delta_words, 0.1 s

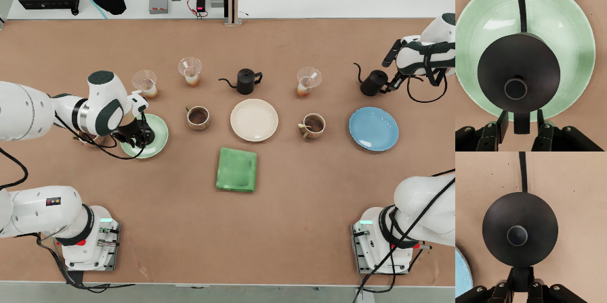R 668 974 645, 0 100 0, 59 0 81, 18. L -353 969 389, 1 99 -17, 100 0 1, 40. Camera 1041, -1 94 35, 100 1 0

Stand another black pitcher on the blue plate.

R right 0 tipaway 0 close 18 L up 18 near 2 tipaway 0 close 1
